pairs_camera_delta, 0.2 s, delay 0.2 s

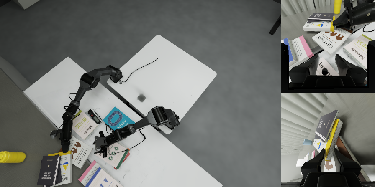R -479 357 977, -14 99 6, -41 -11 90, 22. L -282 343 971, -74 50 45, -27 -84 47, 48. Camera 1181, 0 -39 -92

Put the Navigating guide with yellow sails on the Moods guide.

R: position x=+16 y=+1 z=+15 rotation rx=+2.1 ry=-0.4 rz=-2.6 grip=-1 | L: position x=+8 y=-7 z=+15 rotation rx=+2.8 ry=+1.2 rz=-1.1 grip=-1
